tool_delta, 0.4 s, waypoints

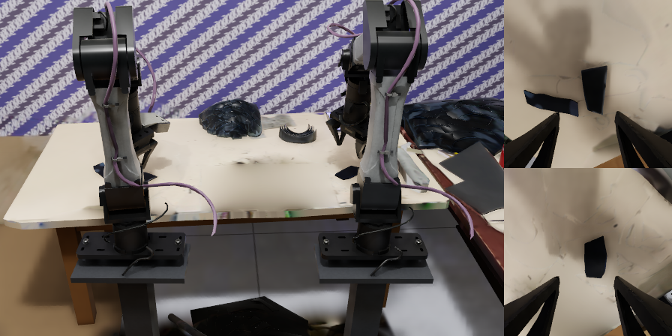R 238 605 1120, 0 98 18, 66 14 -74, 61. L -275 609 1072, -5 98 19, 74 16 -66, 61. Camera 677, 0 51 86, 100 0 0

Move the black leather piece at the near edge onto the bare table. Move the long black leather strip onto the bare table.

R494503503497497500501 L499501500500500500499
